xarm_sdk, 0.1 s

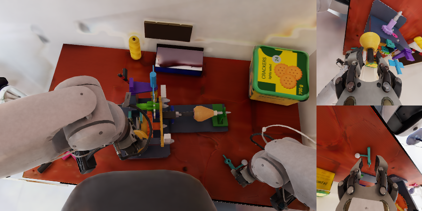R 244 -296 60, -1 1 -100, -58 82 2, 37. L 316 36 257, 8 -23 -97, 91 41 -2, 33. Camera 167 -24 852, 37 0 -93, 0 -100 0
right.set_servo_cartesian([243.6, -296.5, 60.0, 179.1, 0.1, -144.7])
right.set_gripper_position(257)
left.set_servo_cartesian([316.0, 35.7, 257.2, -178.9, 13.9, 114.5])
left.set_gripper_position(232)

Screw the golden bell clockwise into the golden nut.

right.set_servo_cartesian([243.3, -296.7, 59.9, 179.1, 0.0, -144.7])
right.set_gripper_position(251)
left.set_servo_cartesian([315.2, 34.6, 257.1, -179.3, 14.2, 123.9])
left.set_gripper_position(238)
